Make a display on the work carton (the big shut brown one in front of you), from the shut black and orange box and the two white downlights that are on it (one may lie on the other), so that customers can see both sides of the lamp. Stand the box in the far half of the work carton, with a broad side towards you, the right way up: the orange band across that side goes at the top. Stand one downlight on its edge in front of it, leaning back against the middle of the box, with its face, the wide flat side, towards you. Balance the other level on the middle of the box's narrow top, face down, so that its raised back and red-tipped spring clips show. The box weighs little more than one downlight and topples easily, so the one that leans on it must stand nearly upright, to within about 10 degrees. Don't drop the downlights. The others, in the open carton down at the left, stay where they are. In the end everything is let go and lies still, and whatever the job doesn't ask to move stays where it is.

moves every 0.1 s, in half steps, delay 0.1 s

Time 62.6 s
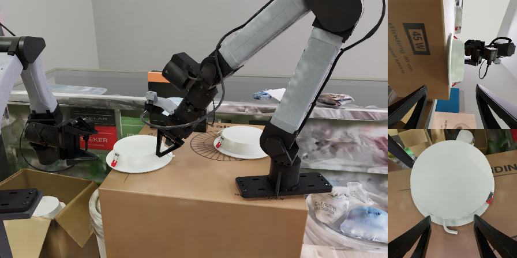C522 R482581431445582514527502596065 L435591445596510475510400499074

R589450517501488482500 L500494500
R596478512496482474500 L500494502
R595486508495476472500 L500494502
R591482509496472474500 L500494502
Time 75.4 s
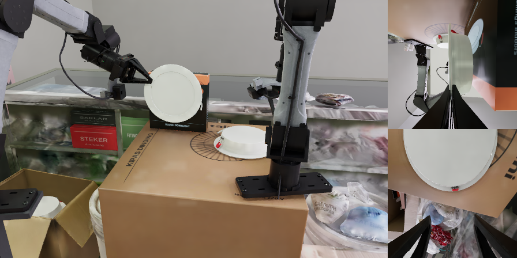C522 R560576458493600498480501598065 L470553470589541481520502598004

L506548516497498503496
L505548514497496505496
L503548511496496507496
L503542511497496505496
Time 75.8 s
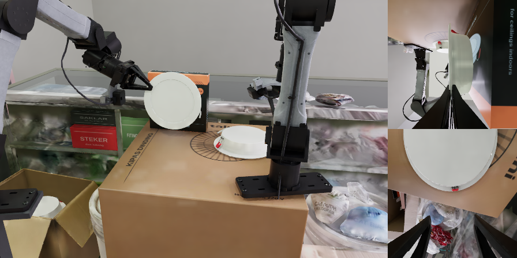C522 R560576458493600498480501598065 L470559471587545482518505598004

L505534512
L508526510
L510520511
L509516513
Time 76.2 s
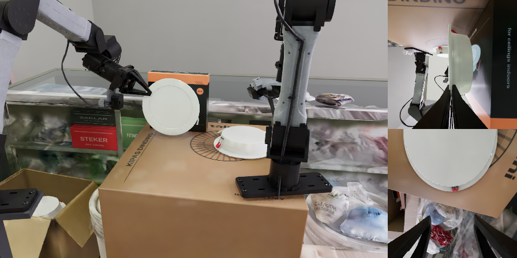C522 R560576458493600498480501598065 L469562471586547482517507598004

L510514511
L510514511
L510514511
L510514511
L510514511
L510514511
L510510509
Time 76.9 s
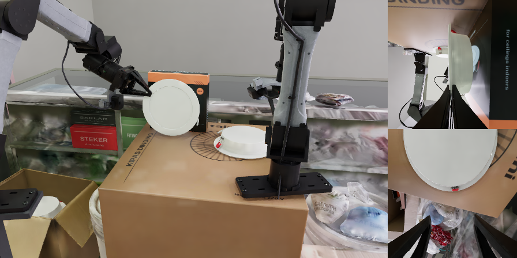C522 R560576458493600498480501598065 L469563472586547482516507598004

L507504506
L506498501
L504498501
L504498499
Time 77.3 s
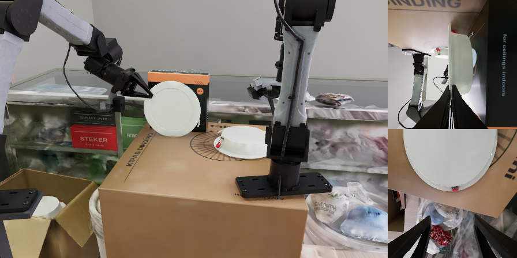C522 R560576458493600498480501598065 L470564472587547483516506598004

L504498499
L504498499
L504498499
L502498499
L502498499
L502498499
L502498499
L502498499
L504498499498502500496
L504498501
L503496503498504500496
L502496507498504501496
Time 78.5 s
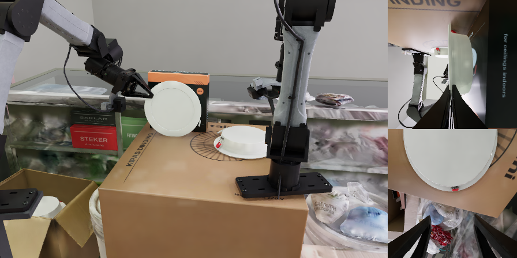C522 R560576458493600498480501598065 L470564473587546482517507598004

L501496504
L499496504498504501496
L498496501
L498496500
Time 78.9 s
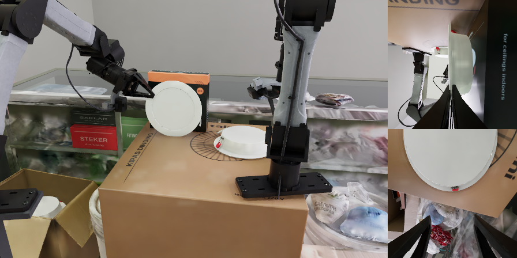C522 R560576458493600498480501598065 L471564474587546480518508598004

L498496500
L498496500
L498496500
L498496500
L498496500
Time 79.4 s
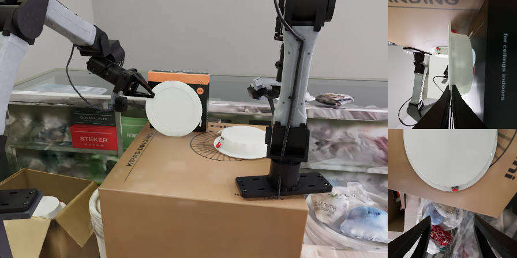C522 R560576458493600498480501598065 L471564473587546480519508598004

L498496500
L498496501
L498496501
L499496504
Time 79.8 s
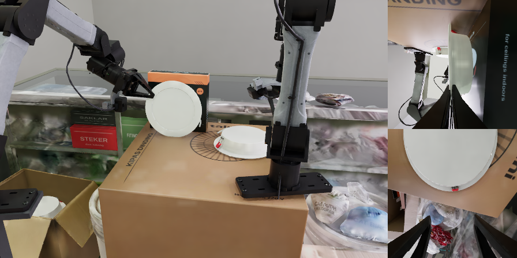C522 R560576458493600498480501598065 L471564473586546479519510598004

L499496504
L499496504
L500496502504500501517
L500498502504500501517
L500498502504500501514
hold
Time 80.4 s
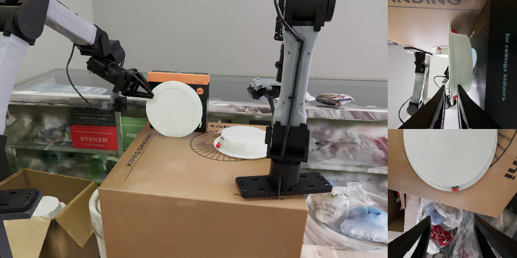C522 R560576458493600498480501598065 L471564473586546479519509598020

L496496501
L489494503
L474486506
L461478508
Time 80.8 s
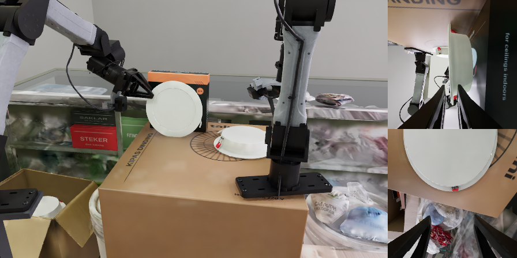C522 R560576458493600498480501598065 L471563473586546478520508598020

L438472507502500499500
L421470500502500499500
L411484475521508491500
L412494450542516482500
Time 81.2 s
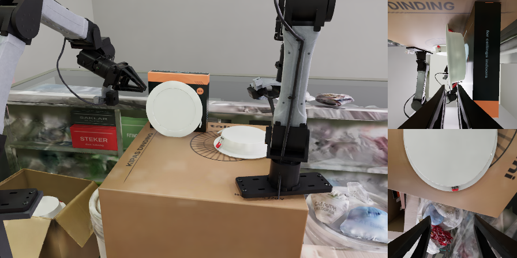C522 R560576458493600498480501598065 L460560476587545481519504598020

L419510421572528469500
L426512411597536459500
L434518411616540451500
L438524418627540448500
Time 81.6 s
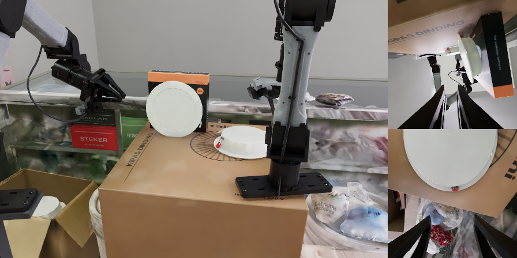C522 R560576458493600498480501598065 L447565463592536482530469590020

L447538418627540448500
L452548413627540448500
L456572404625540446500
L456598392624542443500
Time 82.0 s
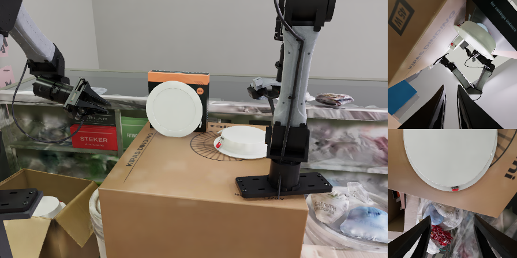C522 R560576458493600498480501598065 L441570454595525483530425558020

L458608390619540446500
L464612392617538445500
L472596406599532453500
L483580423578526462500
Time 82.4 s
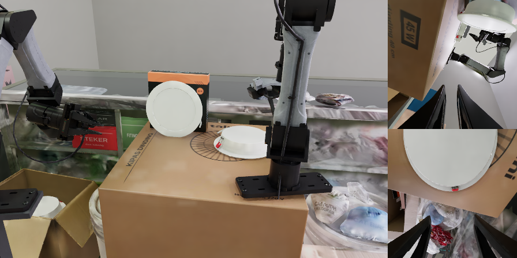C522 R560576458493600498480501598065 L437584445596516479521405523020

L489550439556520473500
L493518457537514485500
L492492473520510493500
L491488477507508498500
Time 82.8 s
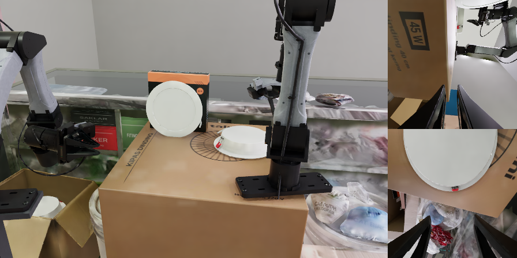C522 R560576458493600498480501598065 L437591440597511477510401497020

L491488477498506500500
L493488478493506502500
L493488478491506502500
L493490478491506502500
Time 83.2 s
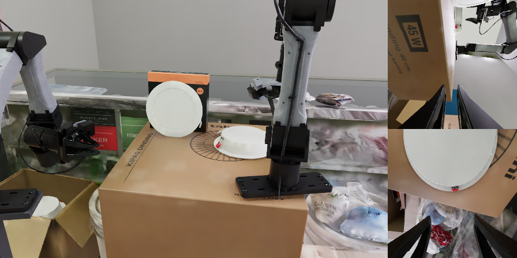C522 R560576458493600498480501598065 L437591440597511477509401494020

L493488480491506502500
L493490480491506502500
L493488480491506502500
L493488480491506502500
L493490480491506502500
R496510499500500502500 L493490480491506502500
R492520498499500504500 L493490480491506502500
R487542495498500508500 L493490480491506504500
R480564491497500512500 L493490480491506504500
R470566490496500517500 L495490480491506502500
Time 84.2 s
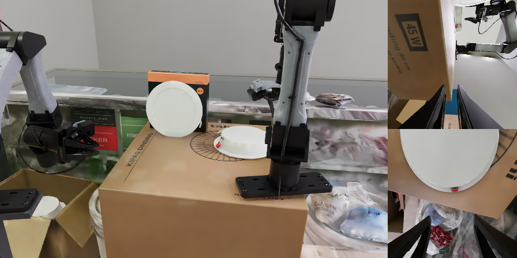C522 R559580457492600497480502598065 L436591440597511477510401495020

R466558497498500522500 L494490484493506502500
R454536501499500527500 L496490484493504502500
R445522496498500532500 L495490486493504502500
R434512485497498534500 L495490486493504502500
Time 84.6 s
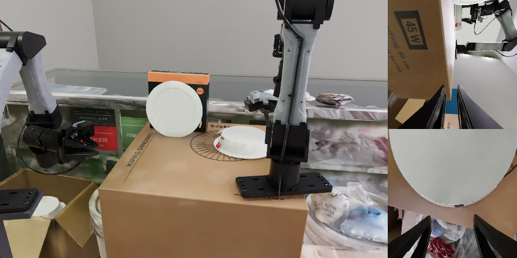C522 R555587456483598495481502598065 L436591439597510476510401496020

R425508477495496534500 L495490486493504502500
R417506468493494535500 L495490486493504502500
R411502467493492535500 L495490486493504502500
R407500460490492541500 L495490486493504502500
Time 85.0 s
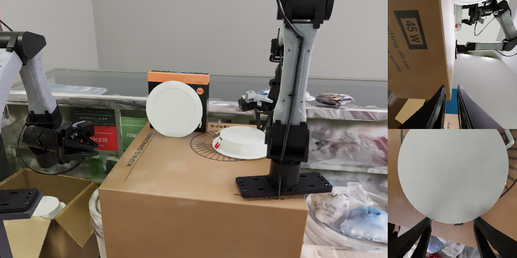C522 R547588454470595492478501597065 L436591439597510476510401496020

R402498454489494545500 L495490486493504502500
R401496452489498543500 L497490489496504501500
R399494451488500540500 L498492493
R400492454490504532500 L499494498
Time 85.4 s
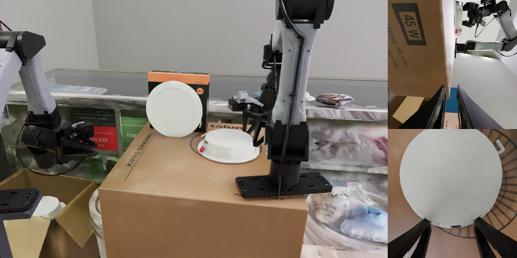C522 R535589448456589487473501596065 L436591438596510475510401499020

R403490459494506525500 L498496500
R405490461495510519500 L498496500
R406490465496512515500
R409492470495514513500
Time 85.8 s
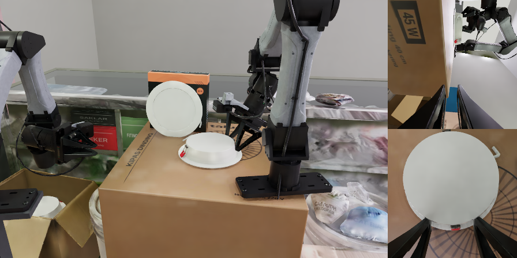C522 R522589442451586485472501596065 L436590438596510474510401499020

R410494473495516511500
R411496475495516511500
R411496477495516511500
R412496480496516509500
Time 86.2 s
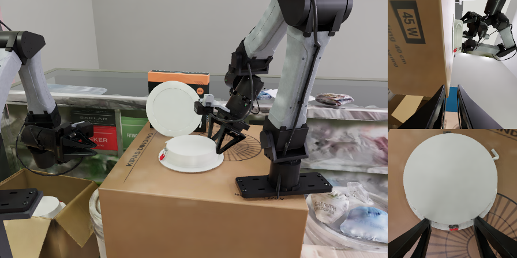C522 R509589438450585486473500596065 L436590438596510474510401499020

R412496481496514509500
R413496486496514507500
R414498488496514507500
R416500491497514505500
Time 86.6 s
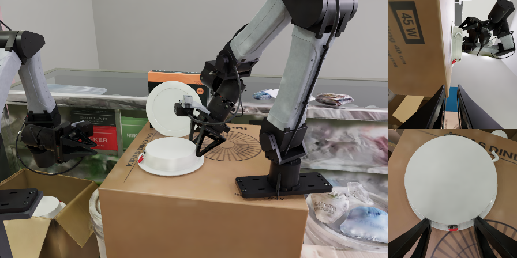C522 R497588434449584485475502597065 L436590438596510474510401498020

R414500497499514506500
R415496501500512506500
R413490509504512507500
R418486512506510508500
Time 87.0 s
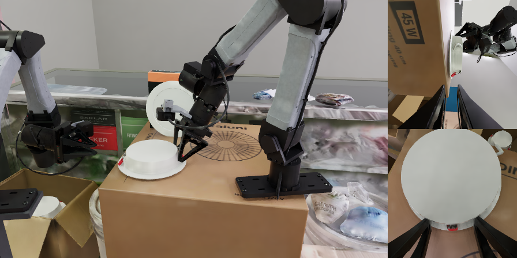C522 R486590430450585484477505597065 L436590438596510474510401498020

R427488512504510507500
R449482514504508509500
R465478516506508510500
R494456517506506510500
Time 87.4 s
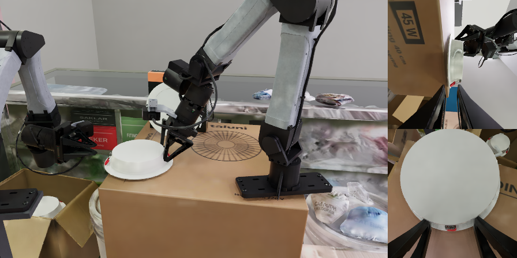C522 R480589431450585485480505598065 L436590438596510474510401498020

R514434518506502510500
R547416518506502510500
R576414511504498507500
R590436494499494504500
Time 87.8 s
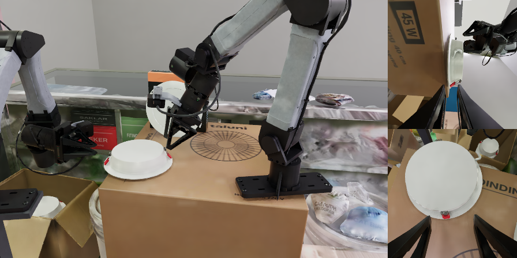C522 R486579436447584492485500599065 L436590438596510474510401498020

R589454482495490503500
R585466476493488502500
R556474475495486505500
R554470477497486505500
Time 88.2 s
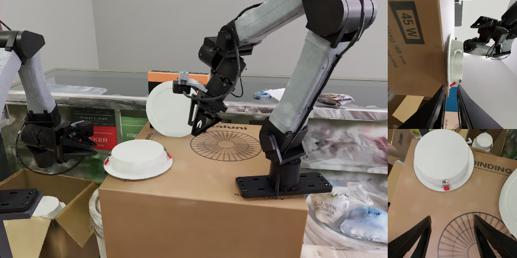C522 R502574436448585492487502599065 L436590438596510474510401498020

R558466482498486508500
R571460487500490508500
R550466484500488508500
R543468478500484508500
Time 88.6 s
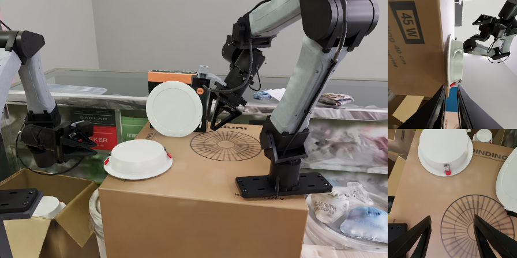C522 R513570437448585492488502599065 L436590438596510474510401498020

R539470477499484510500
R543470484499490510500
R535474484499488510500
R523478481498488508500
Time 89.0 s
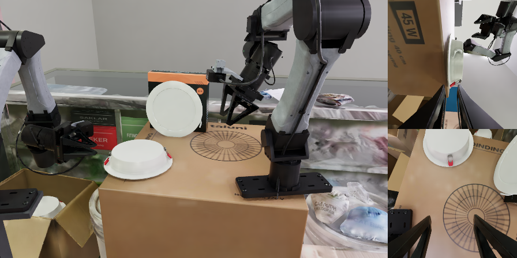C522 R521567436448585491485501599065 L436590438596510474510401498020

R515482483498488508500
R510484484498490508500
R509484488498494508500
R509486490498494508500
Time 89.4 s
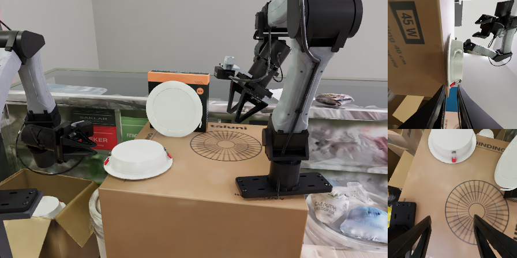C522 R525566436448585490483501598065 L436590438596510474510401498020

R509486490499496506500
R509486490499496506500
R506488491499496506500
R502490492497496505500
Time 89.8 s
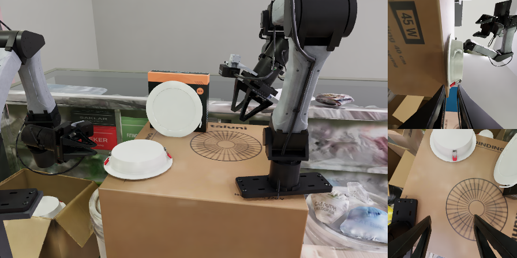C522 R527564436447584490482500598065 L436590438596510474510401498020

R498492491497496503500
R496494491
R496494491
R496494493
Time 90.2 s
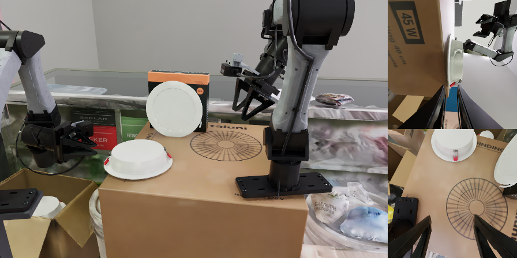C522 R527564435447584489481501598065 L436590438596510474510401498020

R496494493
R496494493
R496494493
R496494493
R496494493
R497496495
R497496497
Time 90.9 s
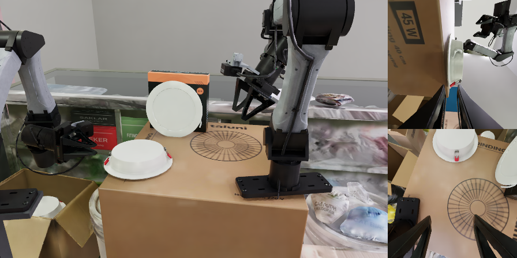C522 R527564435447584488481502598065 L436590438596510474510401498020

R496496499
R496496499
R496496501
R496496501
R496496501
R498498500
R498498500
hold
R496498499
R496498499 L507502498500502502520
R496498499 L514506493500504502520
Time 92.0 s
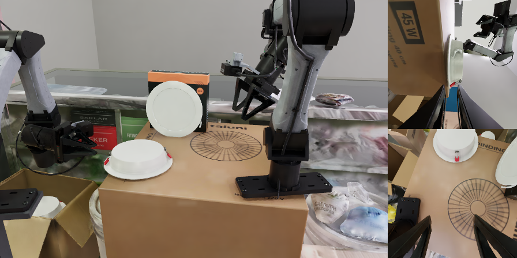C522 R527564435447584488481502598065 L436590438596510474510401498029

L528512487500506500511
L542518480502508500500
L536516482502506499500
L535516486
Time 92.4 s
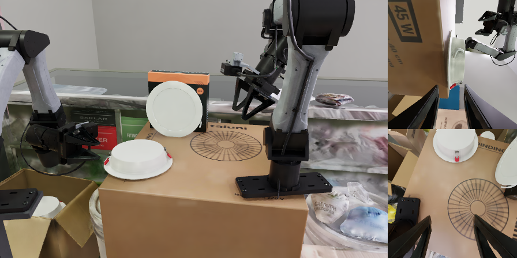C522 R527564435446584488481501598065 L440591435594511468511401499039

L533512492
L533512494502498499500
L533508494
L529506499
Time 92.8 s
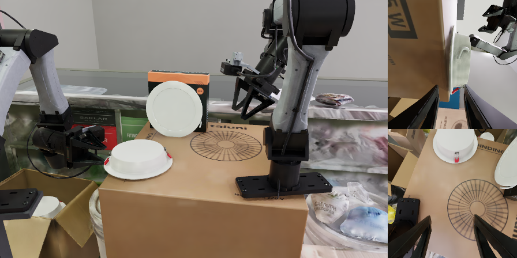C522 R527563435446583488481501598065 L444592433594512467512401499039

L525504498503494497500
L525504500503494497500
L520504501503494497500
L520504503503496497500
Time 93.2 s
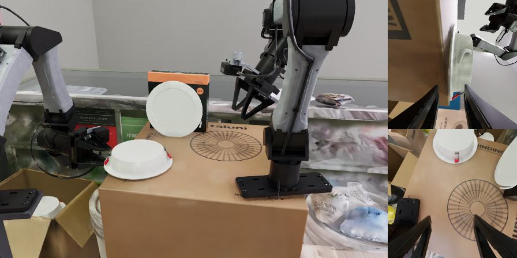C522 R527563435446583488481501598065 L447592432594512467512401499039

L520502501503496497500
L516502502503496495500
L512502501503496495500
L509502504503496495500
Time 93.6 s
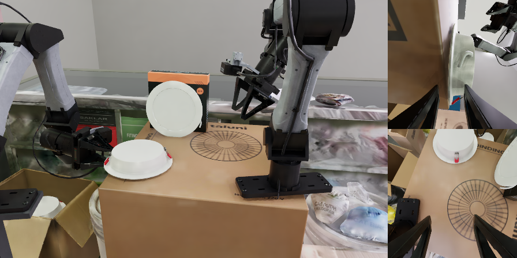C522 R527563435446583488481501598065 L448592432594513468513401498039

L507502504503496495500
L508500502501496494500
L508500502501496494500
L508500502501496494500
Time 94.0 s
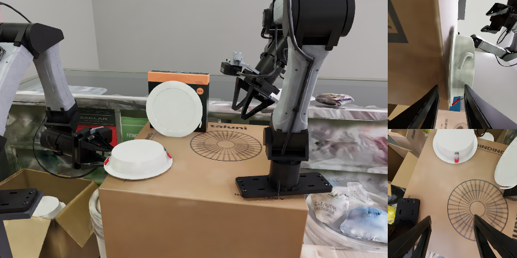C522 R527563435446583488481501598065 L448593432594512468512401498039

L506500501
L506502501
L506502501
L506502500
L506502500
L506502500
L506502501503498497460
L506502501503498497460
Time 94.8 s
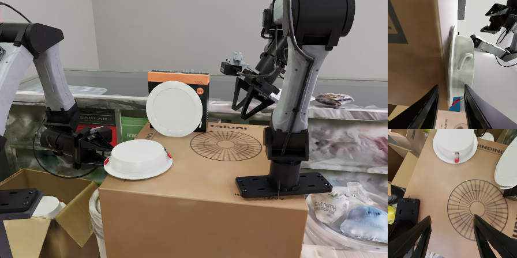C522 R527563435446583488481501598065 L449593432594512468512401498018

L506502500501498496482
L504502499
L504502499
L504502499
L504502499
L504502499
L504498501
L506494501501496496496
L507476506499494496496
L508460510498492493496
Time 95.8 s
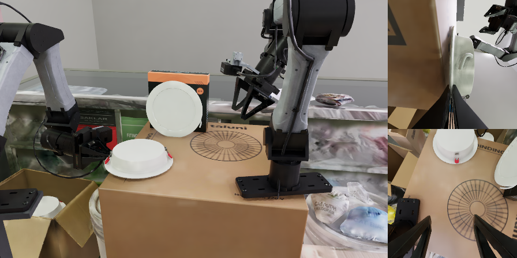C522 R527563435446583488481501598065 L449592432595511469511401499005

L509432513499490496496
L509412513499488498496
L506390508501488502496
L507380512505488505496
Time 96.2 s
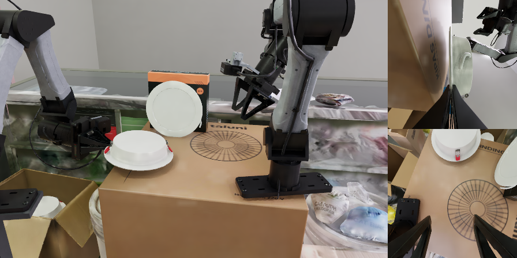C522 R527563435446583488481501598065 L449580432595513473512401496004

L505376512501484504496
L503376511497480503496
L501378513496474501496
L501378521496468501496
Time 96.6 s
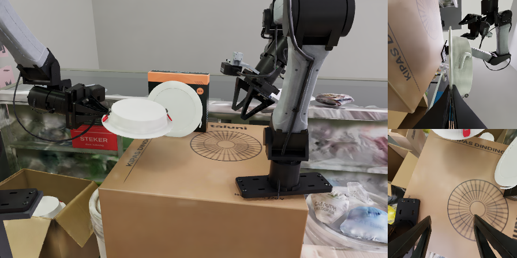C522 R527563435446583488481501598065 L449559432597517482516402491004

L501382544499462498496
L504384565501456496496
L508390591503452488496
L508392605506448485496
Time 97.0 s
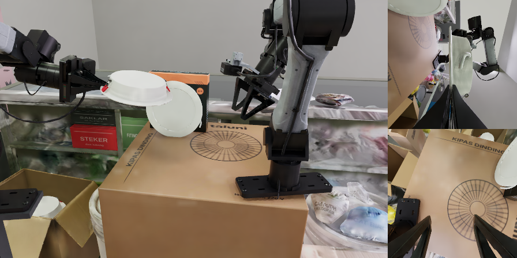C522 R527563435446583488481501598065 L449543436598518501518402496004

L513396617512446478496
L520396623519446474496
L529408619524454471496
L534424618526460470496
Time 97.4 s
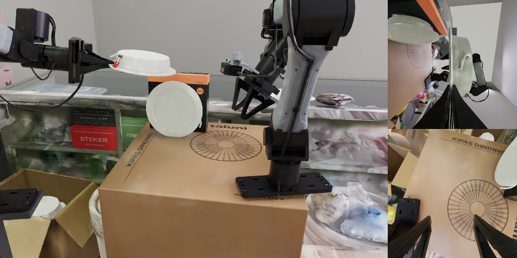C522 R527563435446583488481501598065 L452535450597513523513401503004

L530428609530464471496
L536420602534468472496
L543408598540470471496
L536406577542476474496
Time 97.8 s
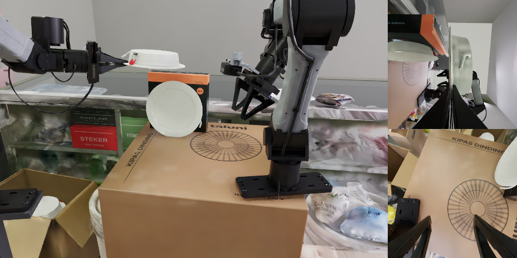C522 R527564435446583488481501598065 L458537464593508535506400506004

L543416565539482477496
L552426557535486478496
L558434554532488479496
L556444547532490481496
